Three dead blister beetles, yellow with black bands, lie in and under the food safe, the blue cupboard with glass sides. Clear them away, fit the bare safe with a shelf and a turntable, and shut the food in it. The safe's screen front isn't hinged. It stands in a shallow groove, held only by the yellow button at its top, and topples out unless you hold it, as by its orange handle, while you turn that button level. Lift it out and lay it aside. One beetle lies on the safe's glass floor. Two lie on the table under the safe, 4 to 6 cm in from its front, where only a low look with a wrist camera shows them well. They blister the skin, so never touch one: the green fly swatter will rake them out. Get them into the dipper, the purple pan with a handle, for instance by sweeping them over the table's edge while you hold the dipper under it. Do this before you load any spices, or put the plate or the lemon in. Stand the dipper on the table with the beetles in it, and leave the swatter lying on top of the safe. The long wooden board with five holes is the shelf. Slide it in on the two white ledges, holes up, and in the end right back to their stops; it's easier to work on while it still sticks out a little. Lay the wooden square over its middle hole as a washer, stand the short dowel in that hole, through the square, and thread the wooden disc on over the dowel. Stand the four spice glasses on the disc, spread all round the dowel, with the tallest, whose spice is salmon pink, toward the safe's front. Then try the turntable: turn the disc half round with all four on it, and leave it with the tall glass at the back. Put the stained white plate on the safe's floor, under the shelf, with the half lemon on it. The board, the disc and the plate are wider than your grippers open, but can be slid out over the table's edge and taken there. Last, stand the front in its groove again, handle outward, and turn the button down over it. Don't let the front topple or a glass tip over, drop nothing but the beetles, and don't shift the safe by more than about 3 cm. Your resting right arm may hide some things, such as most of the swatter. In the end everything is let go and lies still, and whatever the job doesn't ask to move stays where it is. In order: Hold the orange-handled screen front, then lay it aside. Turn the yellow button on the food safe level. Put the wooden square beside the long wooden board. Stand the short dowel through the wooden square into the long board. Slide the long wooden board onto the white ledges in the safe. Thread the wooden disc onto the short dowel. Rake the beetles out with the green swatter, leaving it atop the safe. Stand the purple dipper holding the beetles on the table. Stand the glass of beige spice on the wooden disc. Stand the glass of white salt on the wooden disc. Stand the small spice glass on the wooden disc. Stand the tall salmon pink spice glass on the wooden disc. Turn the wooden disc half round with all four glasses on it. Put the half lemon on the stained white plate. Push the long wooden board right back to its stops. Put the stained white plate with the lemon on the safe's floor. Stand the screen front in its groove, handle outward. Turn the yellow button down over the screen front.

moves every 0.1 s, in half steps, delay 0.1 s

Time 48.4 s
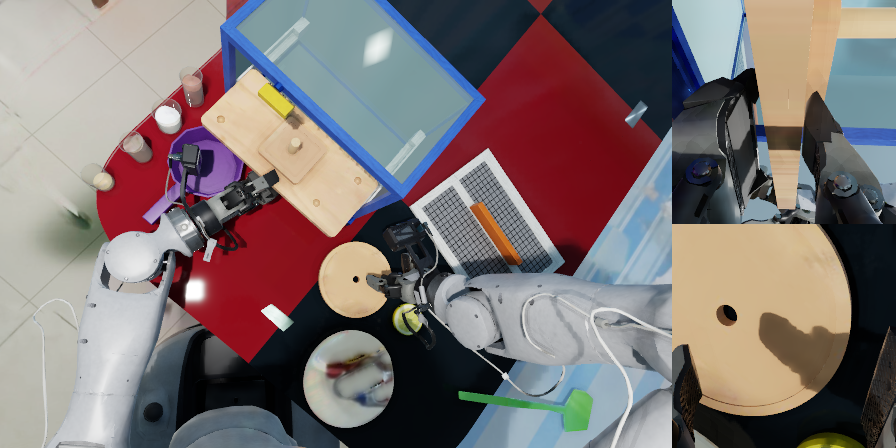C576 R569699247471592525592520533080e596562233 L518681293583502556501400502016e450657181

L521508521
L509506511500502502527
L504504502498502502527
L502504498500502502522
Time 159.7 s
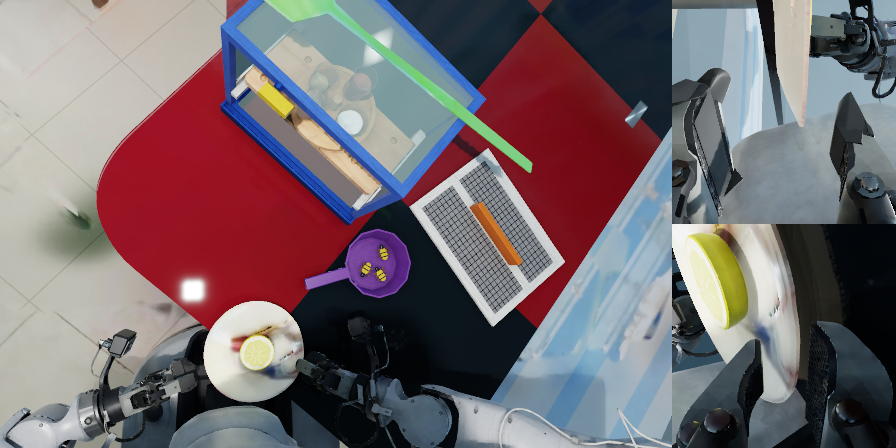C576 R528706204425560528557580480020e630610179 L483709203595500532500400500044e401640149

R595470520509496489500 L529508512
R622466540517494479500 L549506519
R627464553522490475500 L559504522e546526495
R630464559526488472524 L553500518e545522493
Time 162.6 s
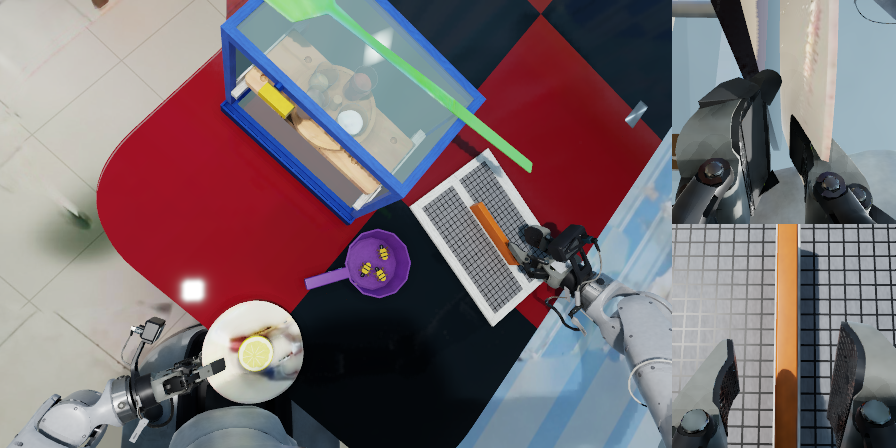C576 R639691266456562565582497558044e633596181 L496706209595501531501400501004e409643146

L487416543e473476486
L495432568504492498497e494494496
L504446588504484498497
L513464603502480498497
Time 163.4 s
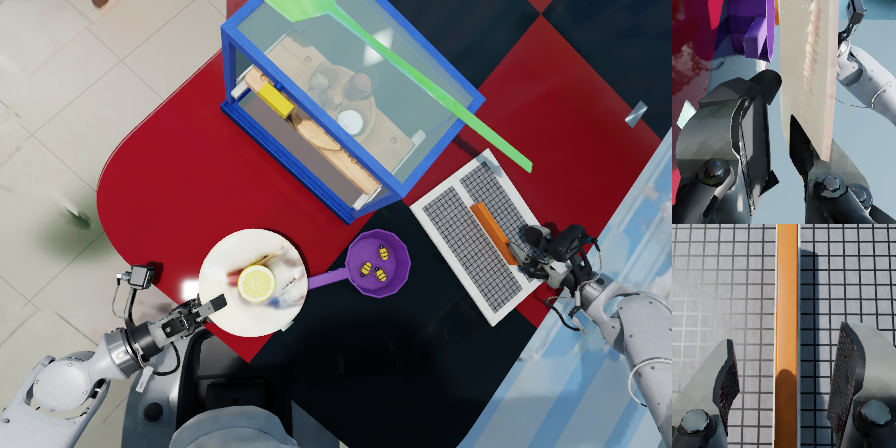C576 R639691266456562565582497558044e633596181 L497691242588502548502400501004e411646149

L522484620502474498497e566538537
L519488602502476498497e564532532
L516490583504478498497
L510494557504484498497
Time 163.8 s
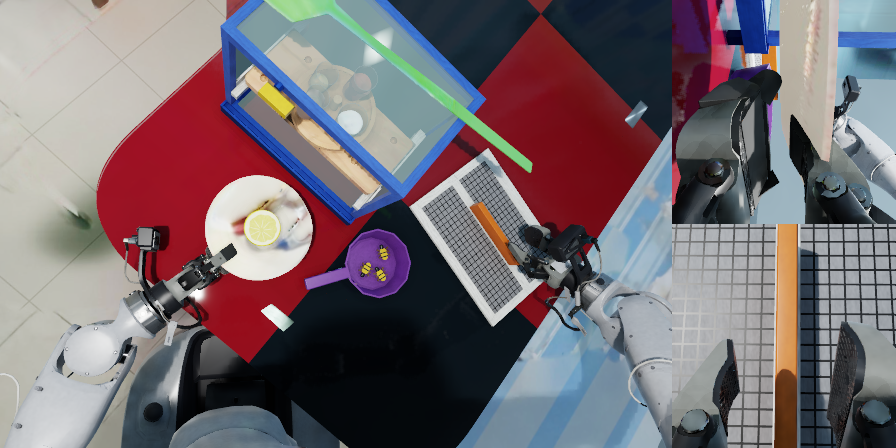C576 R639691266456562565582497558044e633596181 L500691263578503563503400502004e422653155

L509490539502490496497
L507492519
L503490508
L502490504
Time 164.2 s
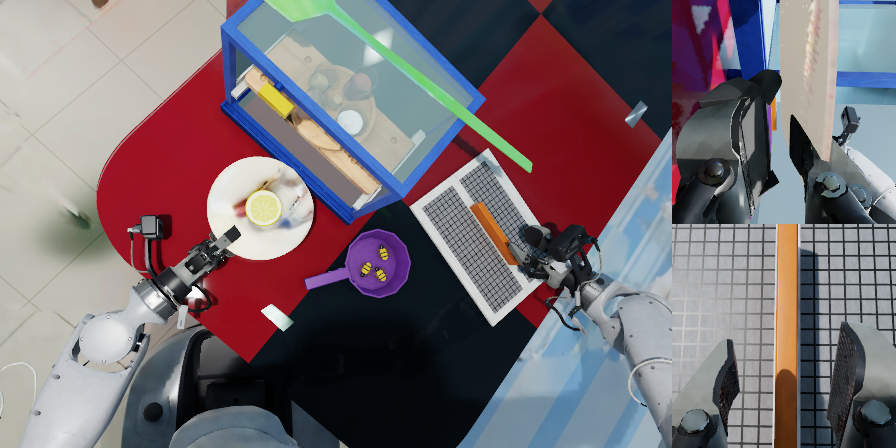C576 R639691266456562565582497558044e633596181 L501691269574503567502400502004e426654158

L502490504
L502490504
L502490502
L502488502
L502488502
L502490502
L502490502
L502490502
L502492502
L502490502
L502490502
L502490502
L502490502
L502490502
L502492502
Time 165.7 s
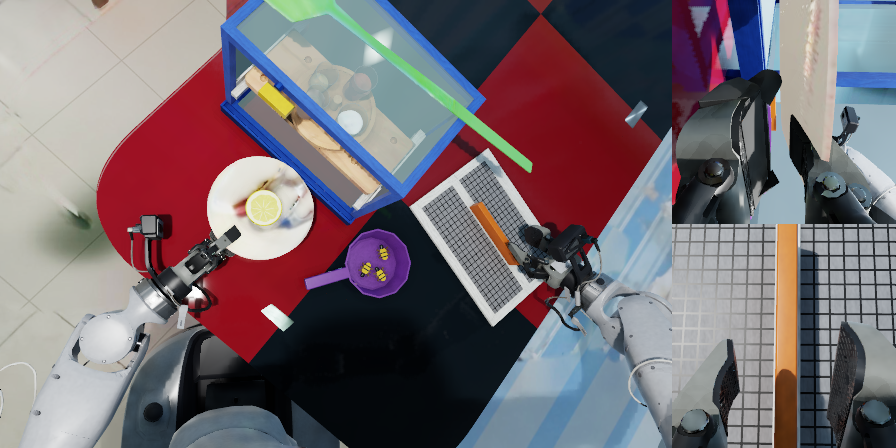C576 R639691266456562565582497558044e633596181 L501690269574502567502400501004e426654158

L502496502
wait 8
L506500506
L509502513500498502497
L520504529500494502497
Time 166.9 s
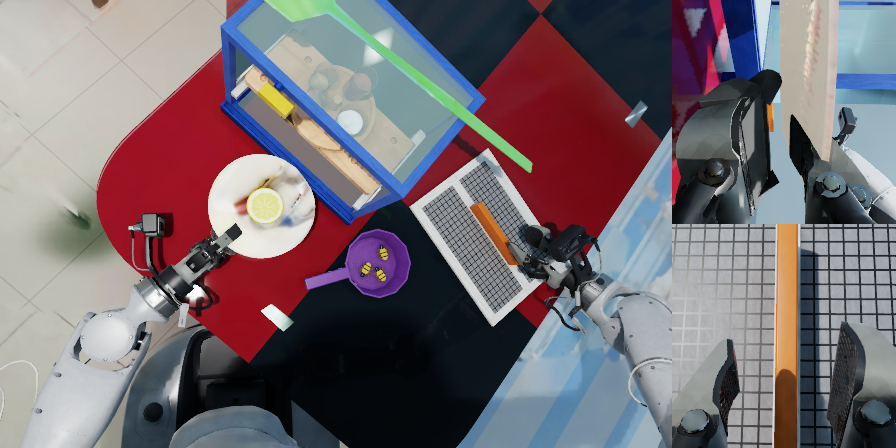C576 R639691266456562565582497558044e633596181 L502690271574501568501400501004e427655159

L529508542498492502497
L541506553498492502497
L544508561498490502497
L546508563498492502497
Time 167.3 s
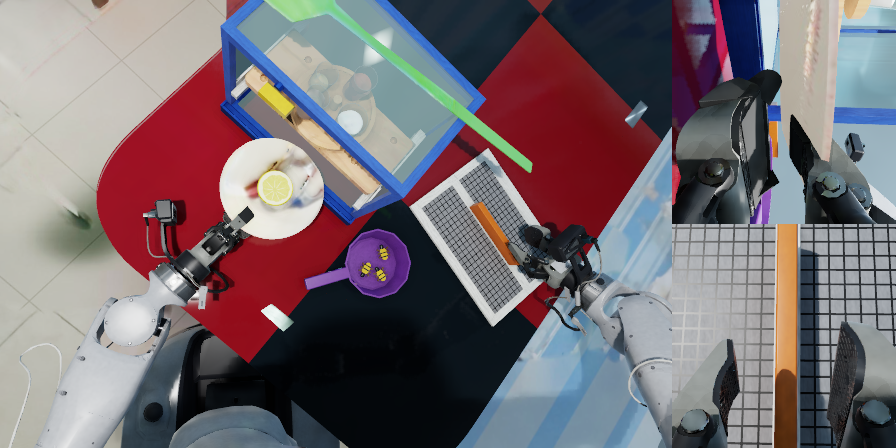C576 R639691266456562565582497558044e633596181 L507692280569504572503400502004e433657165

L546508561498494502497
L542508561
L542508557500498502497
L537510553
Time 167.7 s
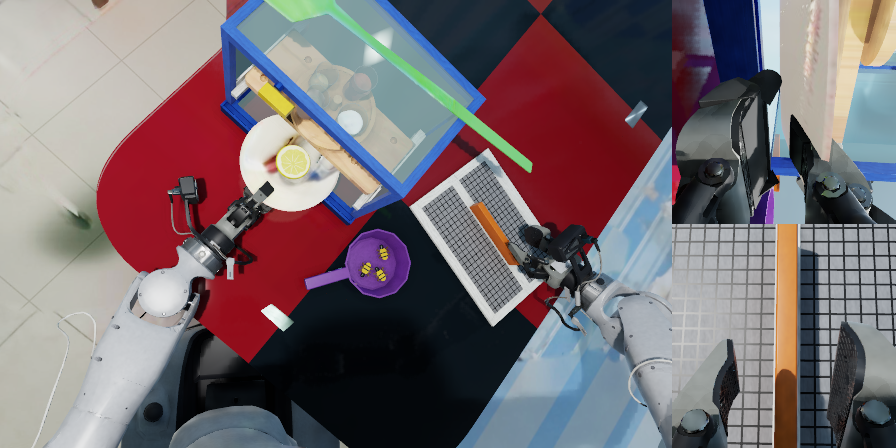C576 R639691266456562565582497558044e633596181 L517694293566505575504400504004e443658177

L533508546500500502497
L520510529
L513508517
L506508504500502502533
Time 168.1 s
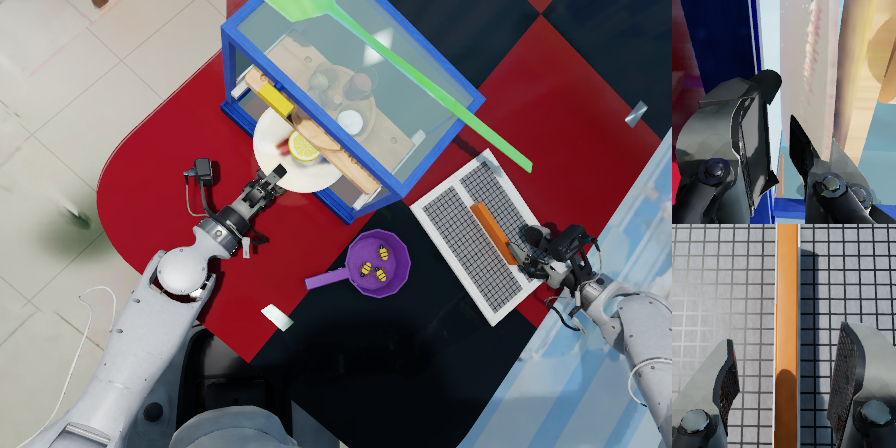C576 R639691266456562565582497558044e633596181 L521696299566506575504400504004e447657185

L502502502500502502533
L500500500500500502525
L498504498498500502507
L498508496
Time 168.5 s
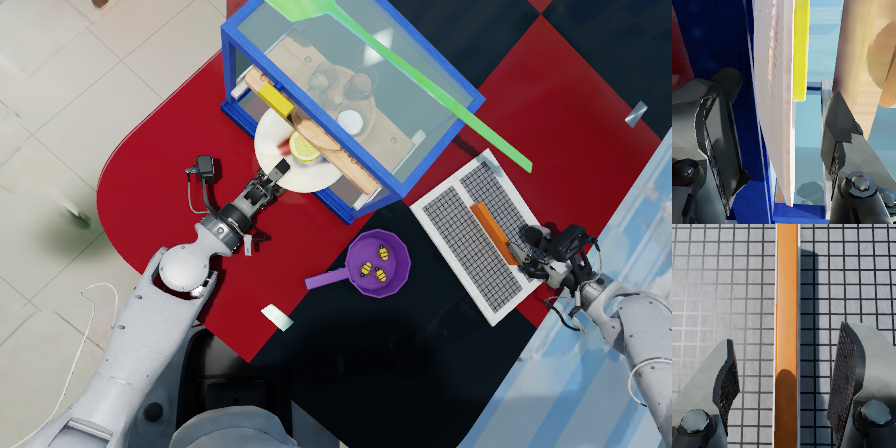C576 R639691266456562565582497558044e633596181 L522695300566506575504400504035e447657186

L498510496
L498510496
L493508489
L485508481496500504500
L468510464489500509500
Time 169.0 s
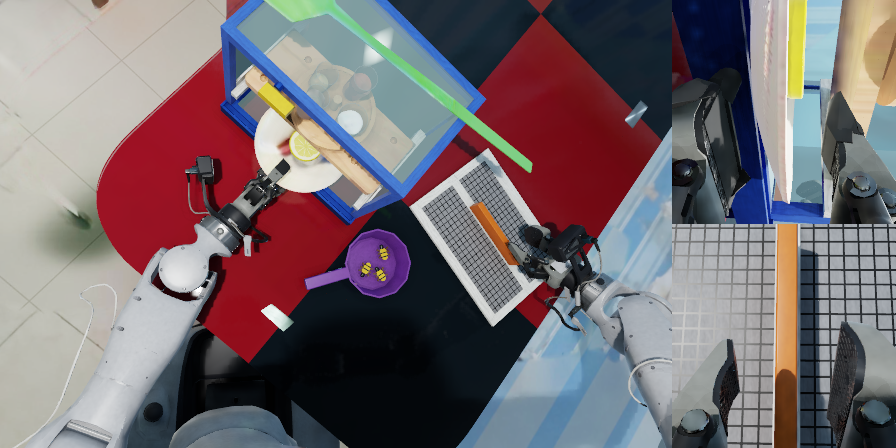C576 R639691266456562565582497558044e633596181 L521695299566506575505400504035e446657184

L457508451483500515500
L466502466472500526487
L481494483462502535487
L505480508478502523491
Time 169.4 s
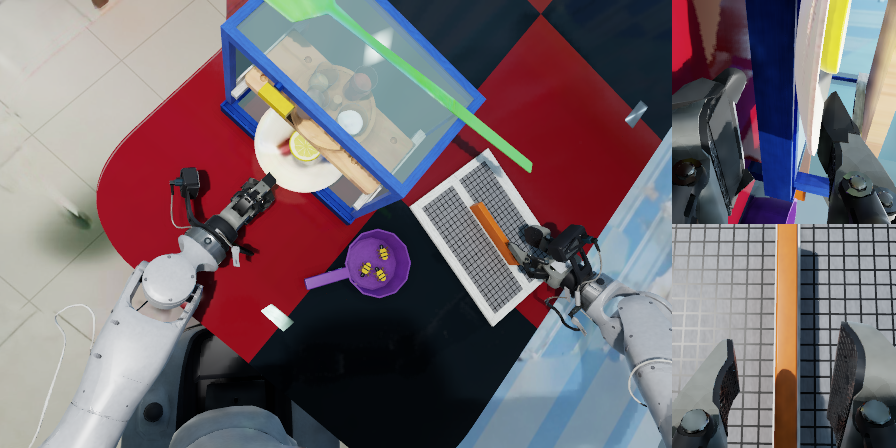C576 R639691266456562565582497558044e633596181 L515698293563529572519404522028e442658176

L518482523493500510500e524498524
L524504528e530498528
L526502530
L518502527
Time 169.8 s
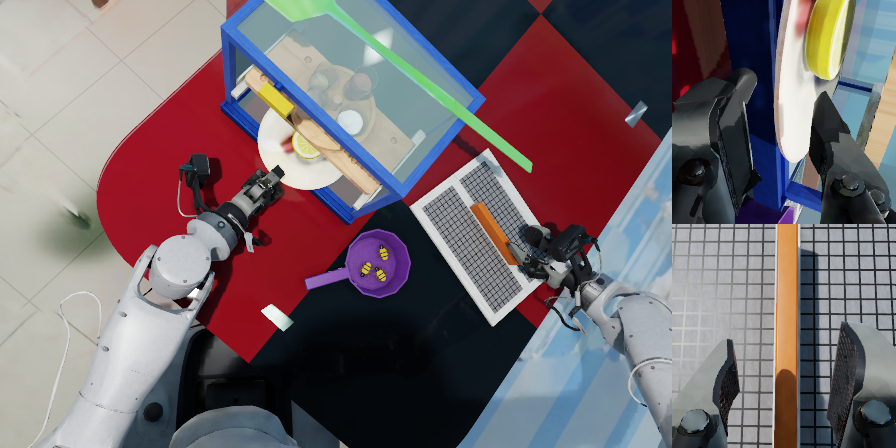C576 R639691266456562565582497558044e633596181 L519695298561539569526408529023e445658181

L515502521
L507506511
L500508502
L498508498
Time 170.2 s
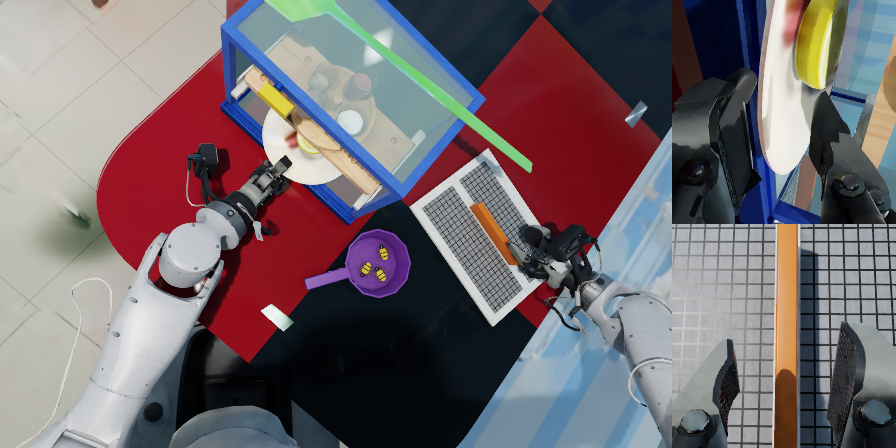C576 R639691266456562565582497558044e633596181 L521694301561538569526408528023e447657184

L496508498
L496508498
L498508498
L498508498
L496508498
L496506498
L496506498
L496506498
L496508498
L496508498
L498506498
L498506498
L498506498
L498506498
L498506498
L498506498
L498504498
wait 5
L504504500
L508506501
L512506503
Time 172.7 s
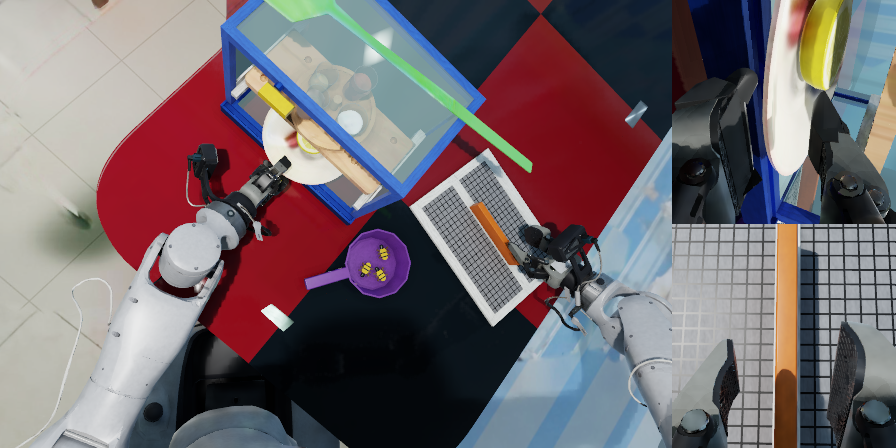C576 R639691266456562565582497558044e633596181 L521695300561539569526408528022e448657184

L512504507
L510504507
L507504509
L509504509
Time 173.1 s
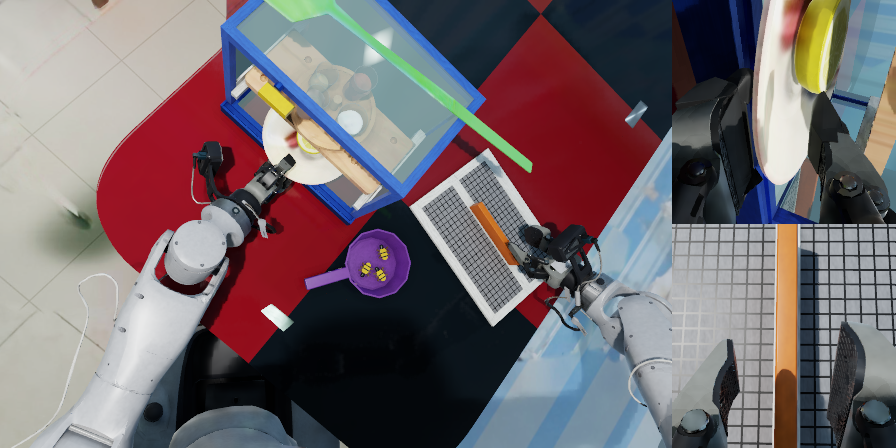C576 R639691266456562565582497558044e633596181 L523695302561539569526408528022e449657186

L500500500
L500500500
hold
hold
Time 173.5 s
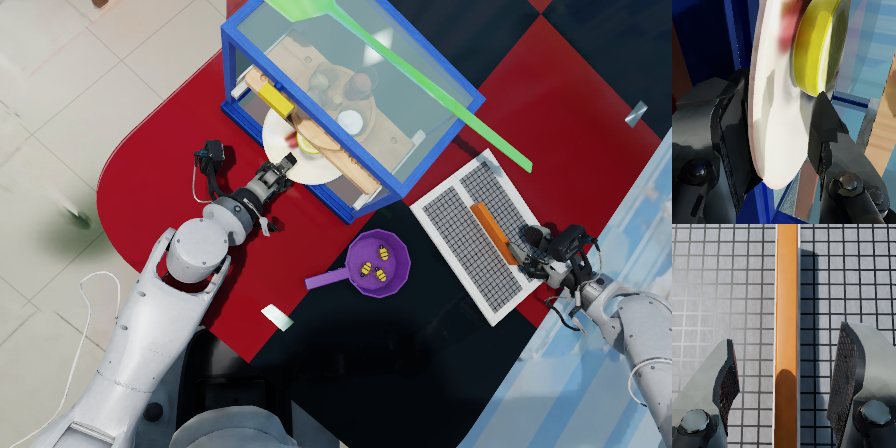C576 R639691266456562565582497558044e633596181 L524695302561539569526408529022e449657187

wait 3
L500500498
L504500502
L508500507
L508500507
L506500506
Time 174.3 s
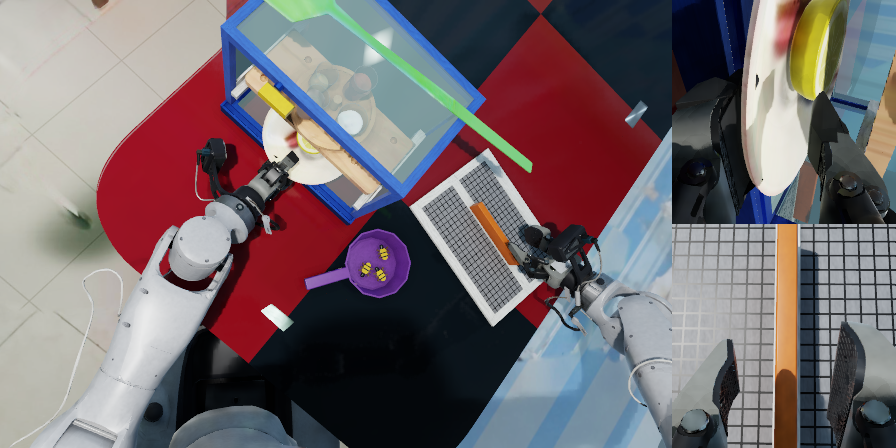C576 R639691266456562565582497558044e633596181 L525695303561539569526408529022e450656188

L507500509e493498516
L507500509e493498518
L507500509
L507500511
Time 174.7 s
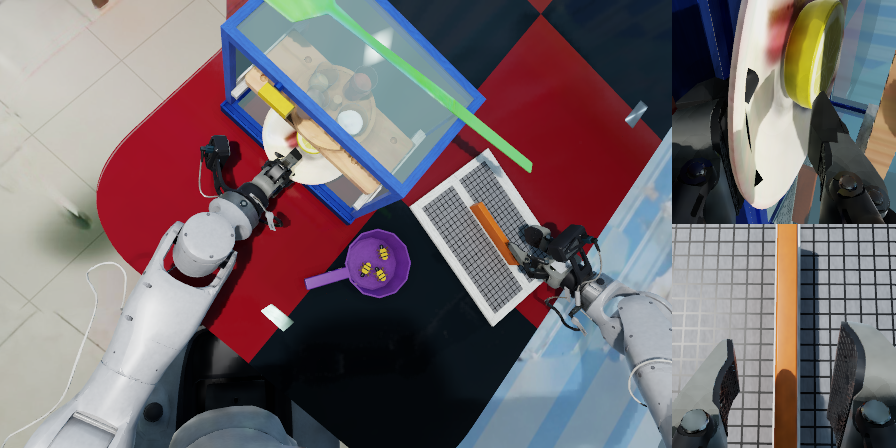C576 R639691266456562565582497558044e633596181 L526695305561539569526408529022e450656190

L507500509
L507500509
L509500511
L507500509
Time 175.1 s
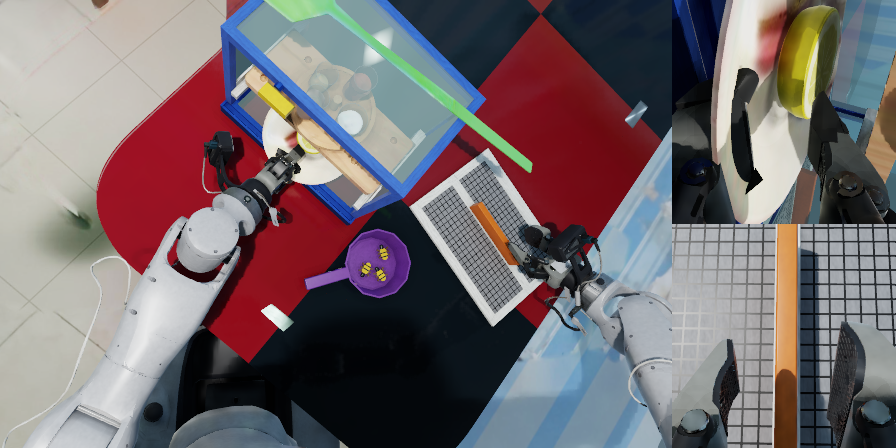C576 R639691266456562565582497558044e633596181 L528695307561539569527408529022e451655192

L502500504
Le490500505
Le490500505
hold
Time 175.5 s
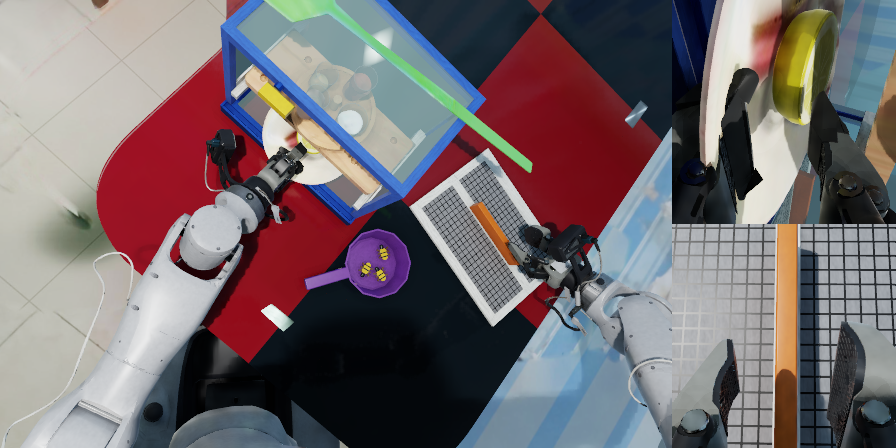C576 R639691266456562565582497558044e633596181 L529695307561539569526408529022e451655193

hold
hold
L491496491504500496500
L483494483511500491500
L474498468517500483500
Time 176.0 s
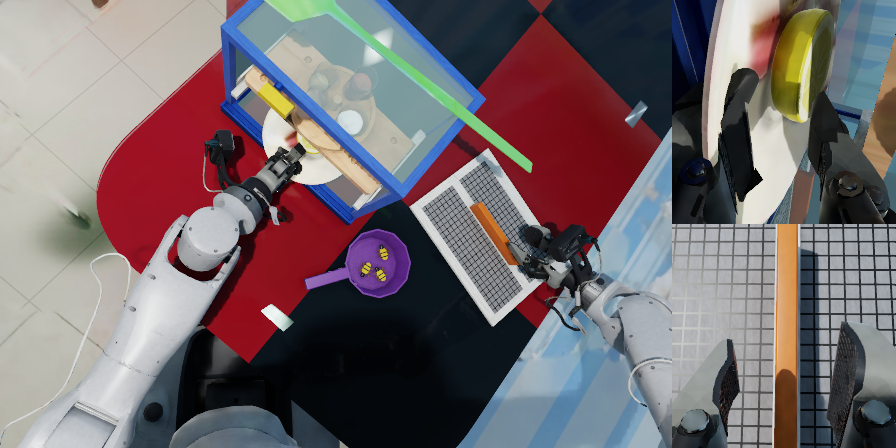C576 R639691266456562565582497558044e633596181 L527694306562534571524406525022e448656191

L465502460521500479500
L468514466519500481500
L479518479517500481500
L493518491515500485500
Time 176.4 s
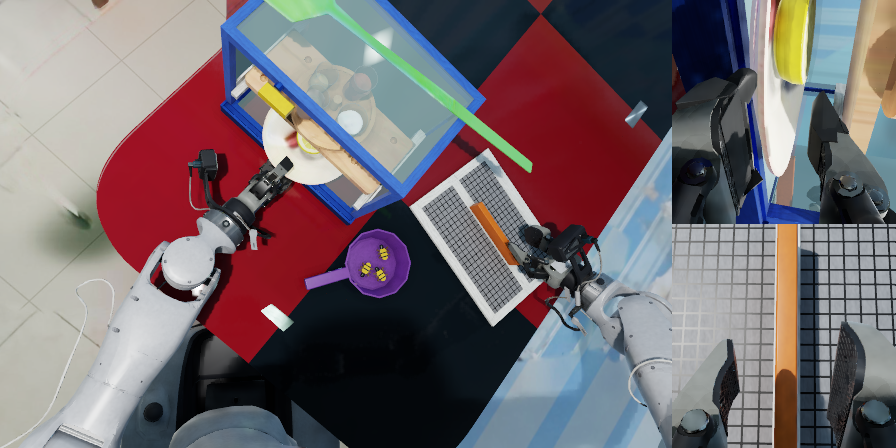C576 R639691266456562565582497558044e633596181 L523693300566515574511401511022e445657185

L496524498511500489500
L498518500504500494515
L498514500498500500515
L498516498496500502511
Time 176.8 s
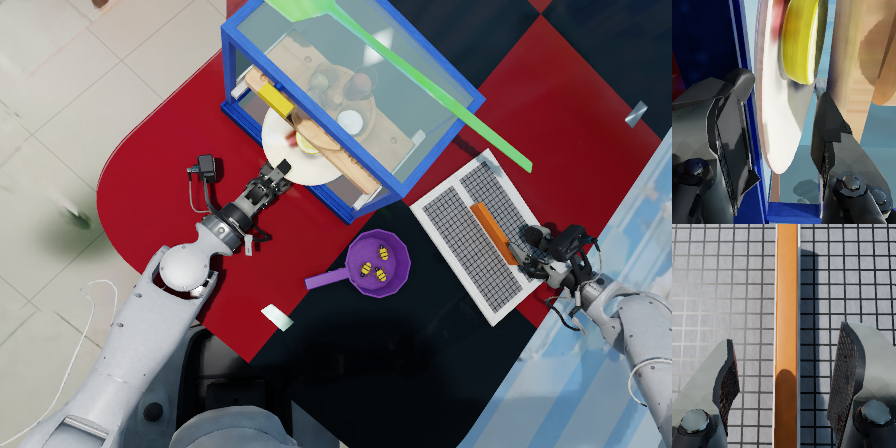C576 R639691266456562565582497558044e633596181 L522694300567504575503400502028e445657187

L496520496496500504505
L496522496
L496520494
L496520494
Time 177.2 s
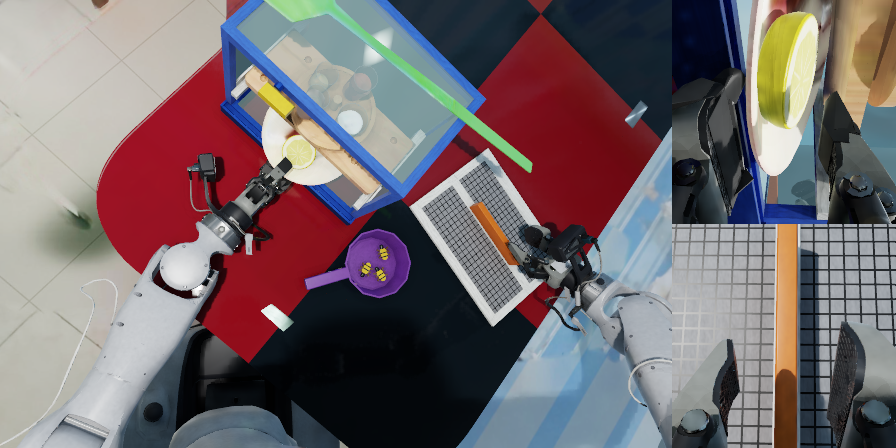C576 R639691266456562565582497558044e633596181 L523693301567503575503400502032e445657187

L487522485494500506500
L478522474491500507500
L465522460485500513500
L459518451479500519500
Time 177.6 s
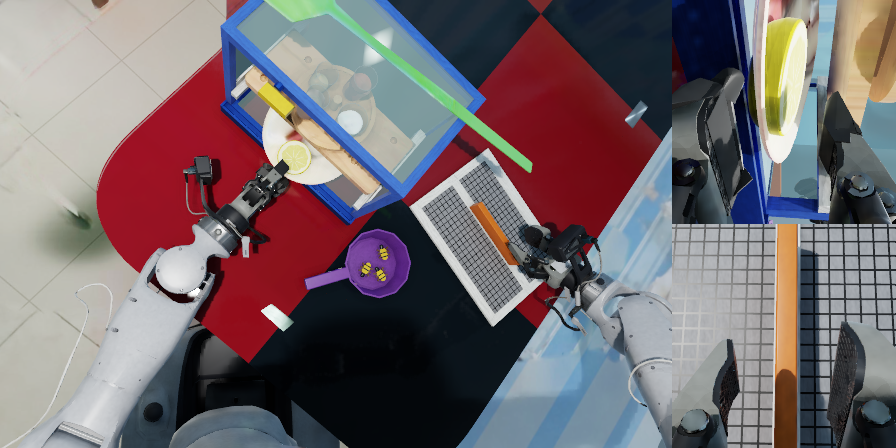C576 R639691266456562565582497558044e633596181 L519696297566512574508401509034e443657183

L472496470472500524488
L490476493468500530487
L511468513483500517491
L524472526498502504500
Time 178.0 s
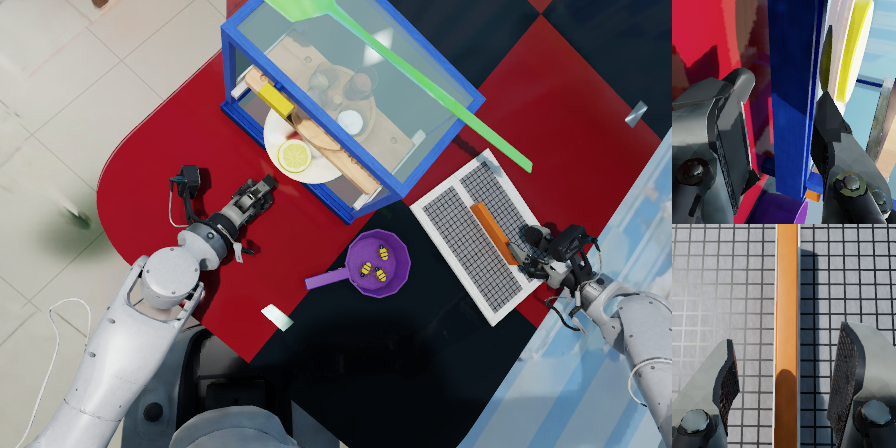C576 R639691266456562565582497558044e633596181 L515698293561537570525407528024e439658178

L528490528
L528492530
L526492526
L522492524
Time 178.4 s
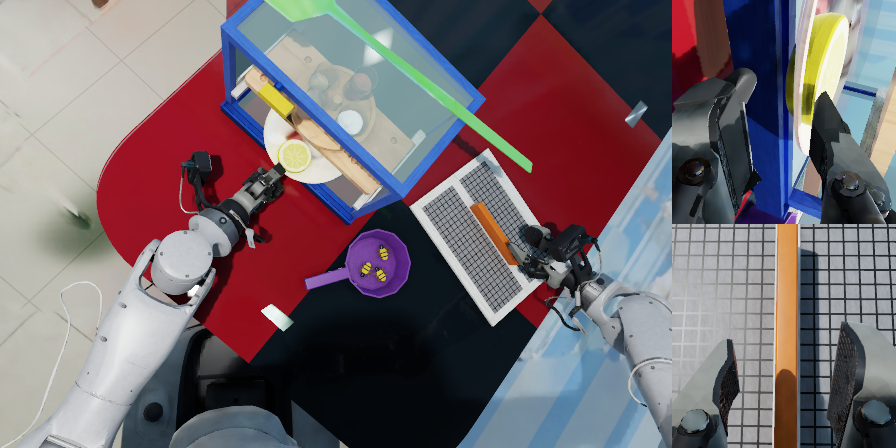C576 R639691266456562565582497558044e633596181 L519696298561539569526408529023e442658183

L513492515
L508492507
L504494502e510500497
L504494502
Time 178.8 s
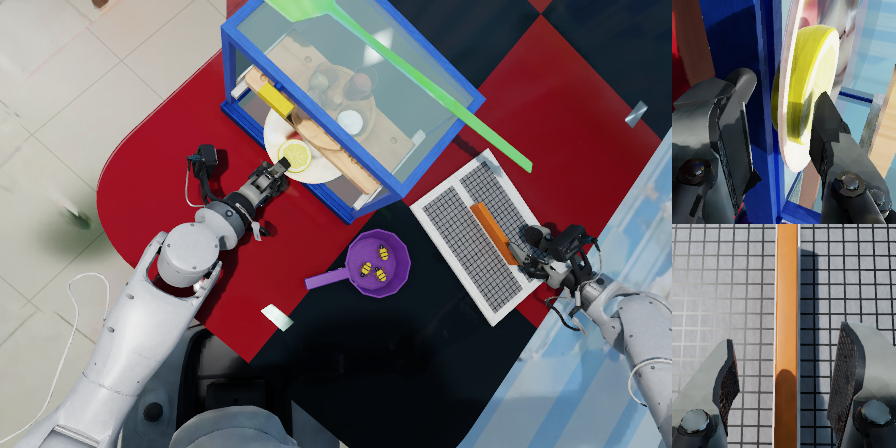C576 R639691266456562565582497558044e633596181 L521696300561539569526408529023e444657186

L502496502
L500496502
L500494500
L500494500
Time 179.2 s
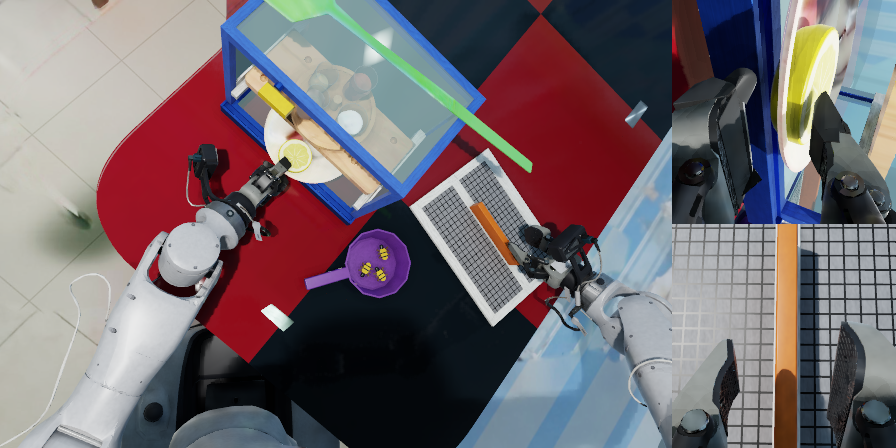C576 R639691266456562565582497558044e633596181 L521696300561539569526408529023e445657186

L500496502
L500496502
L500496502
L502494502
L502494502
L500494502
L500494502
L500494502
L500496502
L500496502
L500496502
L500496502
L500496502
L502496502
L502496500
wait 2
L506498504
L507498509
L509496511
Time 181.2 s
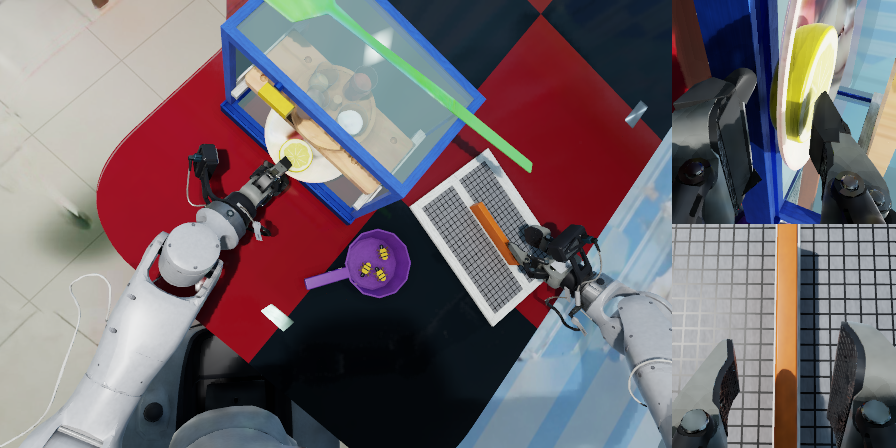C576 R639691266456562565582497558044e633596181 L522696300562539569526408529023e445657186

L509496513
L509498511
L509498511
L509498511
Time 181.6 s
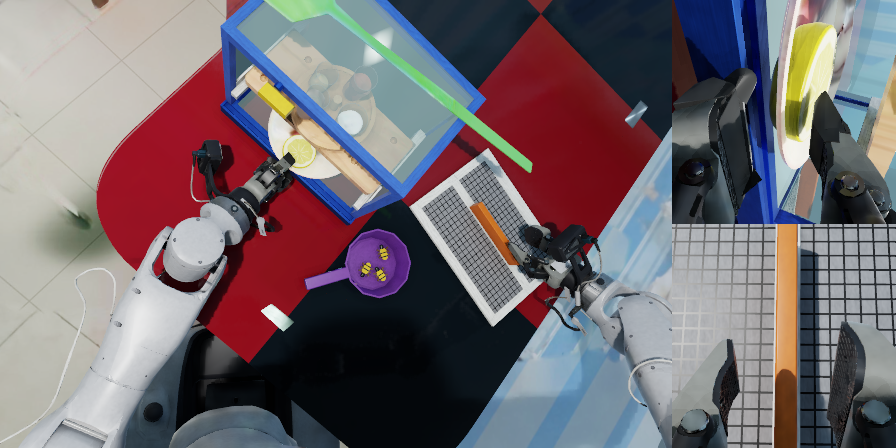C576 R639691266456562565582497558044e633596181 L523696302562539569526408529023e447657188

L509496511
L509496511
L511498511
L509498509
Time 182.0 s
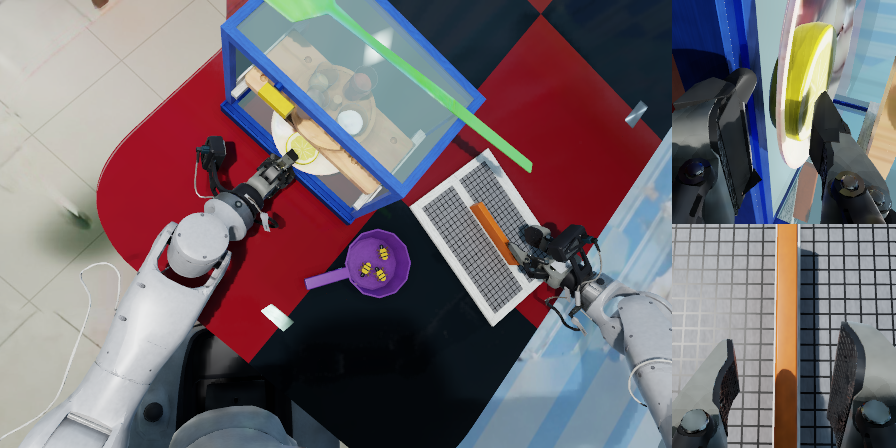C576 R639691266456562565582497558044e633596181 L525695304562539569526408529023e448656190

L509498509
L509498511
L509498511
L509498511
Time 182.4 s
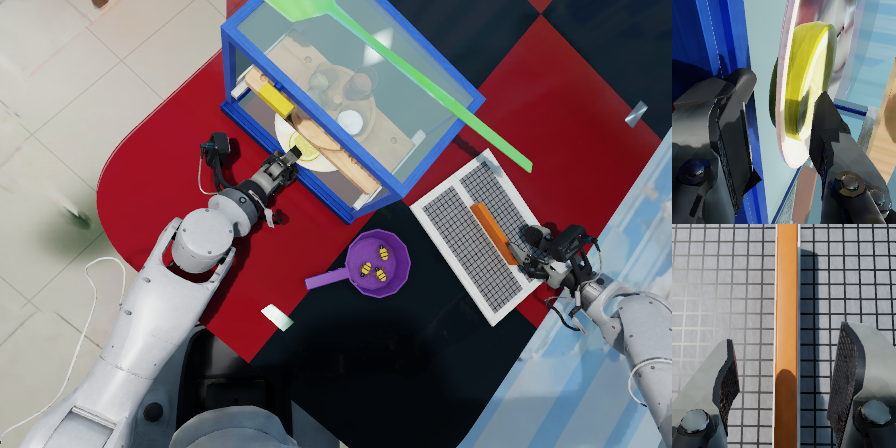C576 R639691266456562565582497558044e633596181 L526696306562539569526408529023e449656192

L509498511
L507496509e493496516
L504496504e491498511
hold
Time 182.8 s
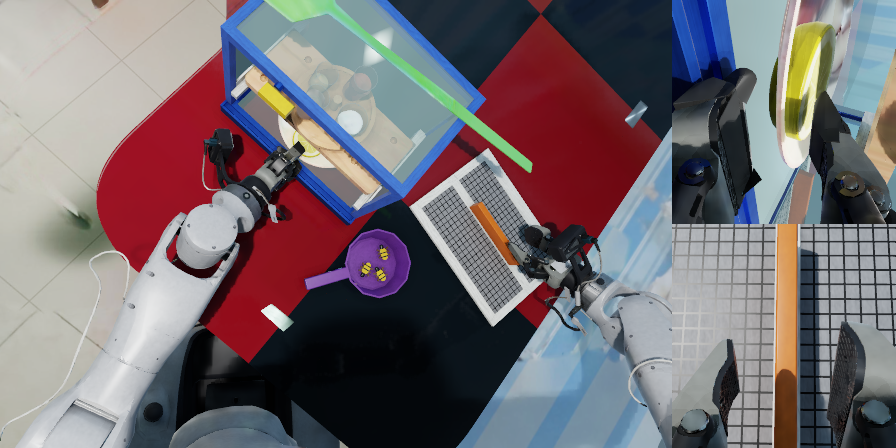C576 R639691266456562565582497558044e633596181 L528695308561538569526408528023e449655194

hold
hold
L496494496
L493488489
L487490479
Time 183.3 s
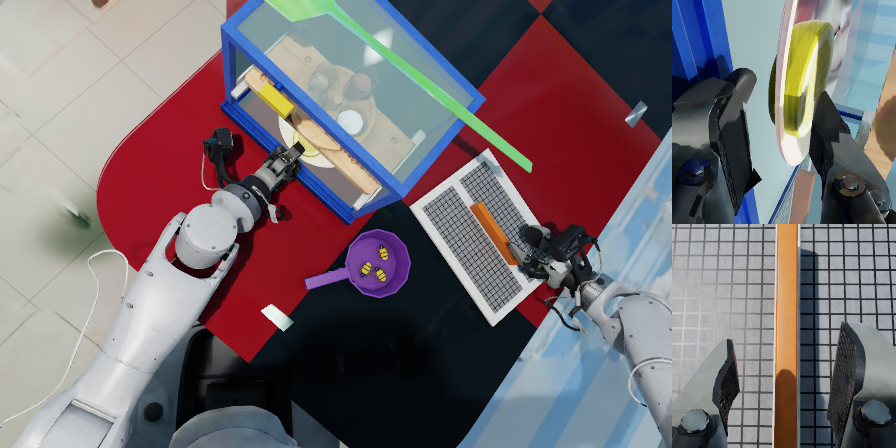C576 R639691266456562565582497558044e633596181 L527694307561538569526408528023e448655194

L486498471
L489506479500500500477
L497504492500500500477
L500502498500500500488
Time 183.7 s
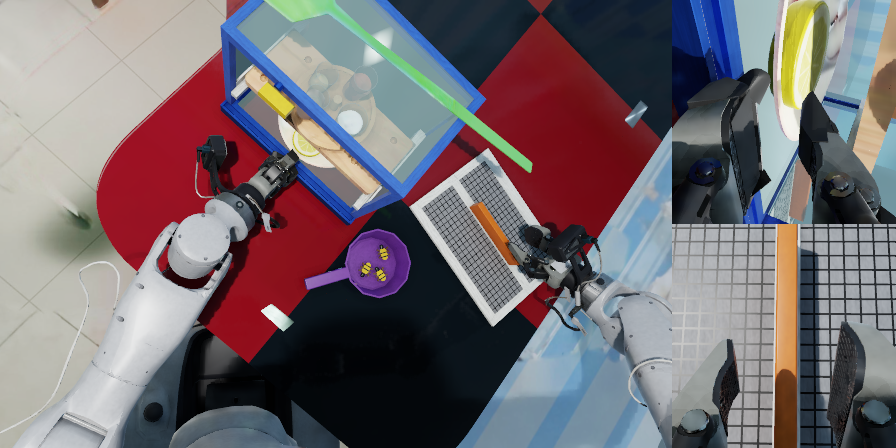C576 R639691266456562565582497558044e633596181 L525693304562538569525407528006e446656190

hold
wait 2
L504506504
L509510511
L515506515
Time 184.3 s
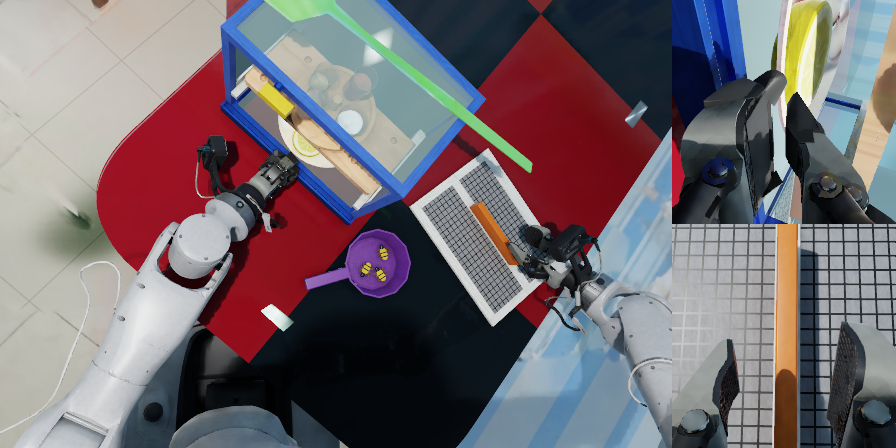C576 R639691266456562565582497558044e633596181 L525694304561538569526407528000e447656191

L519502519
L519500521
L519498521
L517498521
